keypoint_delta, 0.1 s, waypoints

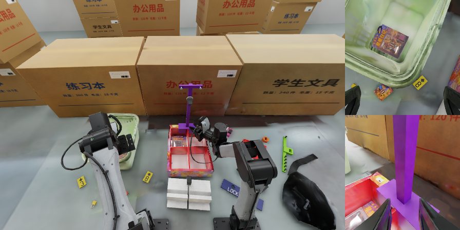R 110 686 544, -70 16 70, 71 -2 71, 35. L -245 547 316, -17 89 42, 92 -1 39, 98. Camera 822, -2 73 68, 100 2 0

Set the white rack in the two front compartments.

R500501498504497505498499498 L499501501501499499501500498
